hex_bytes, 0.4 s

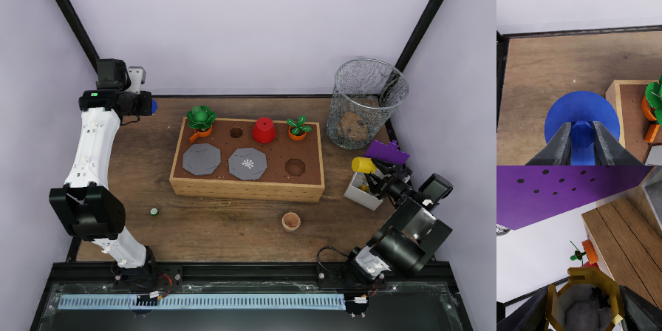R 383 781 477, -51 16 85, -20 93 -30, 46. L -317 650 625, 4 72 69, 100 0 -6, 15. Camera 938, 0 85 53, 100 0 0

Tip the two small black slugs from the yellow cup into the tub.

7FB7E780A80B802B63FFF800800800800800800FFF
